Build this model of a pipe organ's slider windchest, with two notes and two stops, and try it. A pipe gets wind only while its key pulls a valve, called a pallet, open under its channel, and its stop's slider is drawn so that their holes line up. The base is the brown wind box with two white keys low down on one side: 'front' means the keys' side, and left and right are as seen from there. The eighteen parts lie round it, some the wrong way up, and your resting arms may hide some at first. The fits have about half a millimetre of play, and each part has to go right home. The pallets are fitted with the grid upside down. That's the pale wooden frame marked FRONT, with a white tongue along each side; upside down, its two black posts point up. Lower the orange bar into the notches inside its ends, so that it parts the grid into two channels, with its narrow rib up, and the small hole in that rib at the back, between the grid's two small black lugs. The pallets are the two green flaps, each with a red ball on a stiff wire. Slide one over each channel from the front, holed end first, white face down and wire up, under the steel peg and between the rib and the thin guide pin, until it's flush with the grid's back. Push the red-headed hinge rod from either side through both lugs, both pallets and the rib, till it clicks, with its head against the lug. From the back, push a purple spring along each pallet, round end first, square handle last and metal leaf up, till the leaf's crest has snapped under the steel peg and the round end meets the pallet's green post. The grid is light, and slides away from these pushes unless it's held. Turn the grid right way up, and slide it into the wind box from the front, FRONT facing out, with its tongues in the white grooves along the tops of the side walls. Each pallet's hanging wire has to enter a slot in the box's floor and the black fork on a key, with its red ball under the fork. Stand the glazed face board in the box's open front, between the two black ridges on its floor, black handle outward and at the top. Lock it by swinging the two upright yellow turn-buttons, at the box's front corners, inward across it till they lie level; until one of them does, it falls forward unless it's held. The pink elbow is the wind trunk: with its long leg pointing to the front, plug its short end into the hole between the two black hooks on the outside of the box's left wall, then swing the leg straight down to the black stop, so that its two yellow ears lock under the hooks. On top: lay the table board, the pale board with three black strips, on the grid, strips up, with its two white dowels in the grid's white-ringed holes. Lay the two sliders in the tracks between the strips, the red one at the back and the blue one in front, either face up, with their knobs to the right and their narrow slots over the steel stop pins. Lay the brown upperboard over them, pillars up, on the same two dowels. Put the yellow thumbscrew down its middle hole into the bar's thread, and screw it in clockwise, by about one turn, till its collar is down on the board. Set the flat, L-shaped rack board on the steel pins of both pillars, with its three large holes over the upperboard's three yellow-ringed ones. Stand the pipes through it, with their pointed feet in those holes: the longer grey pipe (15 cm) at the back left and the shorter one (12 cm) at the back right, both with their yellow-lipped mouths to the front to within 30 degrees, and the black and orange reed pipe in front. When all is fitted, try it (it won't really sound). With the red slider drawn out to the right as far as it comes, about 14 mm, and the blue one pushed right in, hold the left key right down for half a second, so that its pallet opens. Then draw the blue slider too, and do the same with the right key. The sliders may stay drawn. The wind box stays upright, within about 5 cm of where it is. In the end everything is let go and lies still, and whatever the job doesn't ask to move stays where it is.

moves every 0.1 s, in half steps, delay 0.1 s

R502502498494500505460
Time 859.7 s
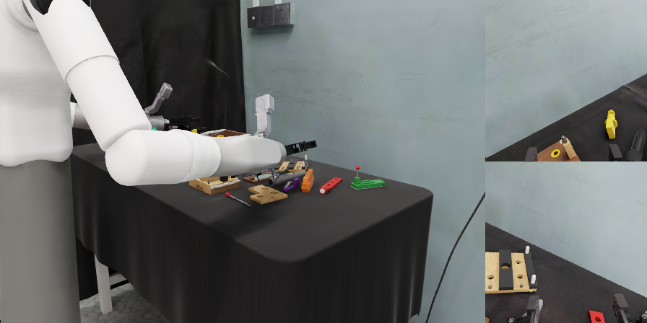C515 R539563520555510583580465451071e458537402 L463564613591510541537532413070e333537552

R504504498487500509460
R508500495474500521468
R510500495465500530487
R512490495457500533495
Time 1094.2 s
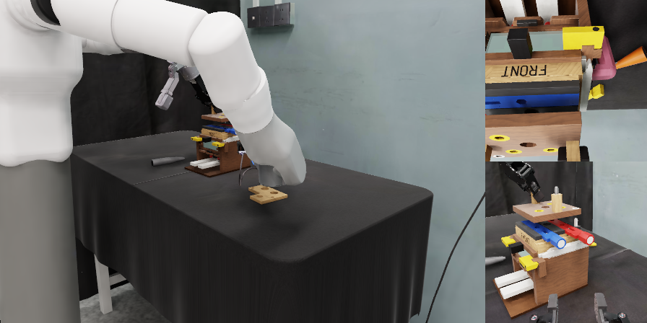C515 R503559516484502599599498516035e488499405 L478547577543581540432500574012e377488582

L502494504
L502496500
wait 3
L502504500
L500512502
L500510502
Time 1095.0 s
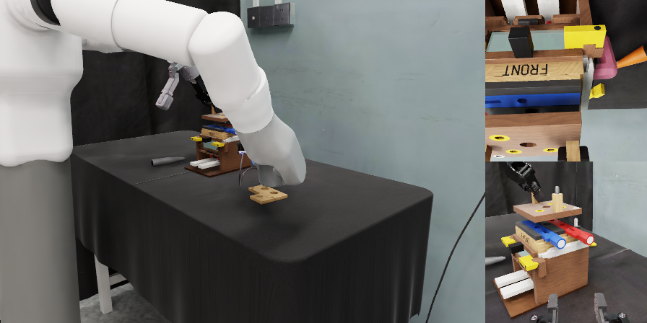C515 R503559516484502599599498516035e488499405 L479547577544580540432500574012e377486582

L498510500e506472501
L498510500e506466501
L501504506
L500508502
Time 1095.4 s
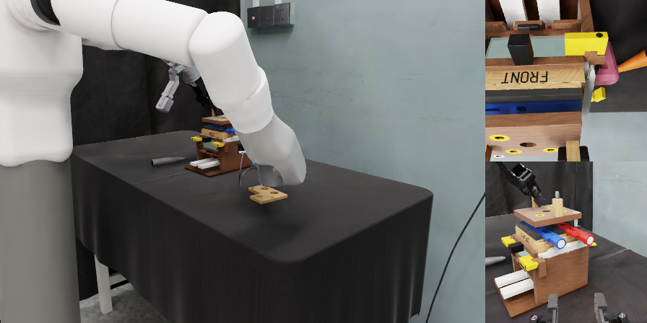C515 R503559516484502599599498516035e488499405 L479549577544581540432500573012e378483582

L500510502
L500514502e506482499
L498514500e508474499
L498510500
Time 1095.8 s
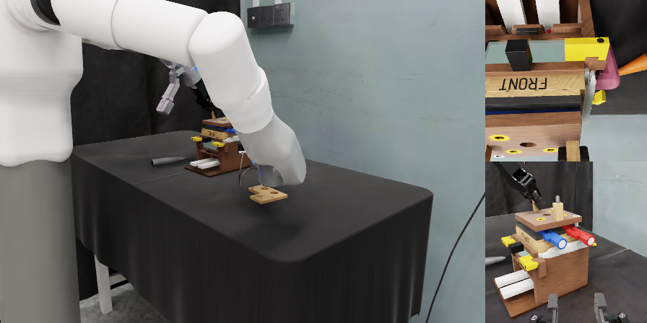C515 R503559516484502599599498516035e488499405 L479551577544581540432501573012e378481582

L500512500
L500510500
L498508500
Le504488500
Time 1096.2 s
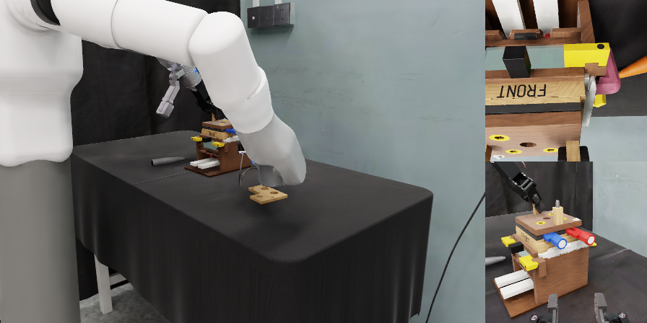C515 R503559516484502599599498516035e488499405 L479552577544580540432500573012e379480582

Le504488500
hold
hold
hold
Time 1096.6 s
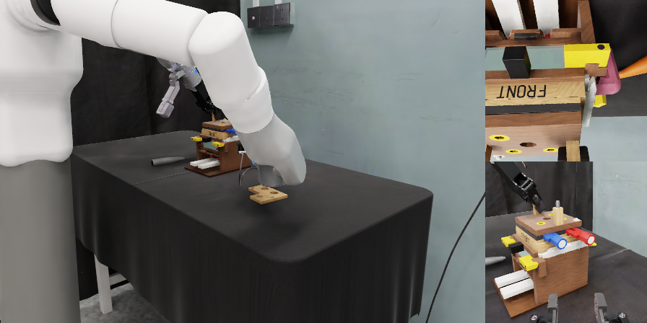C515 R503559516484502599599498516035e488499405 L479552577544580540432500574012e379479582

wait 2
L500500500500500500514
L502498500500500500510
L495482494500500500508
L491462489
L484440484498498496500e486450505
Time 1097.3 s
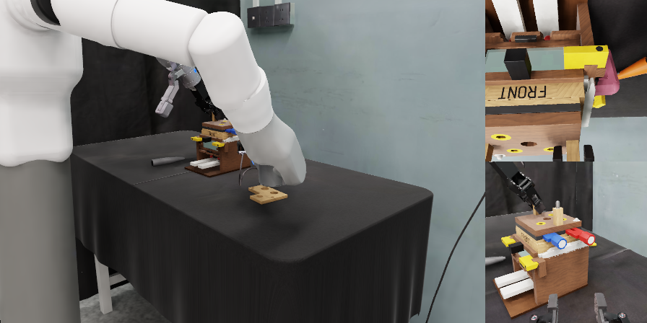C515 R503559516484502599599498516035e488499405 L478551576543581540432500573021e379477582

L478426480495494494500e483438506
L486426497481476488500
L493442509466460481500
L503462528460454478500
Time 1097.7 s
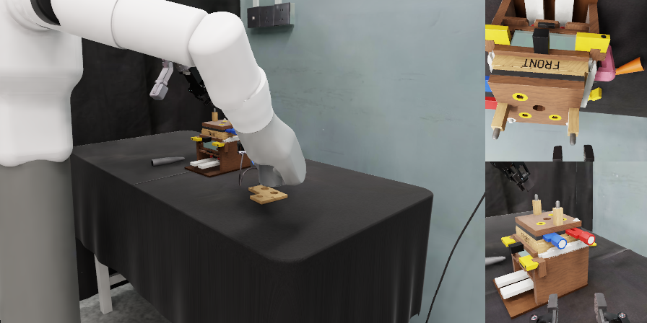C515 R503559516484502599599498516035e488499405 L474538573543583535422515560021e374470584

L510480535455452476500e469500511
L513496545455450476500e471506509
L513498553460450478500
L511508551458452478500
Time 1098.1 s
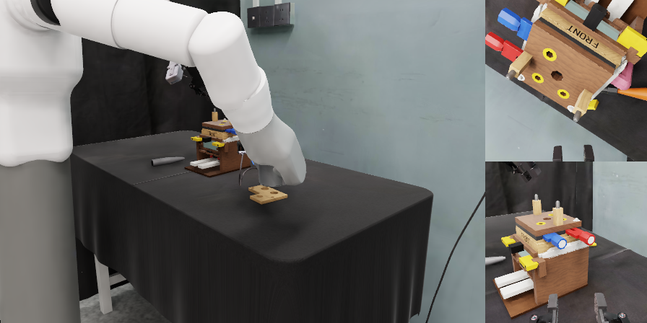C515 R503559516484502599599498516035e488499405 L476536580547585523412543521021e368473586

L513514551456452478500
L511522551454450479500
L511526551456450478500
L507532552456450478500
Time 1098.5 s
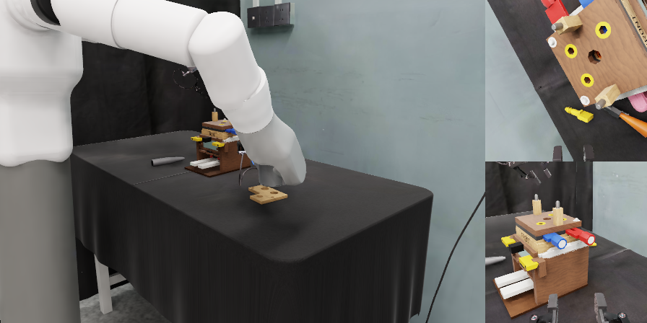C515 R503559516484502599599498516035e488499405 L479539590555583513421556474021e364482587

L507536552456450478500
L505542552456452480500
L505548550454452481500
L505554550454450479500
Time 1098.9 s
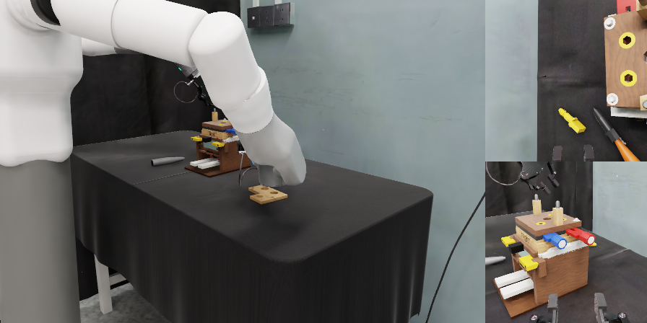C515 R503559516484502599599498516035e488499405 L482547599564576507447551433021e360493586

L505560548456450478500
L505570544456452480500
L506576538454452481500
L507582533456454480500
